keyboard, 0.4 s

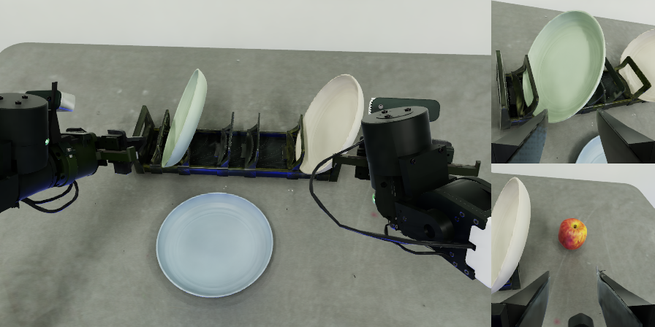R 220 413 376, 32 49 81, 95 -17 -27, 37. L -176 434 409, 48 47 74, 88 -32 -36, 41. Camera 612, 0 77 64, 100 0 0

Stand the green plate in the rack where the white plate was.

R> d28 f1 s28 k1 q3 j2 L> d30 r13 w32 k6 e3 l1
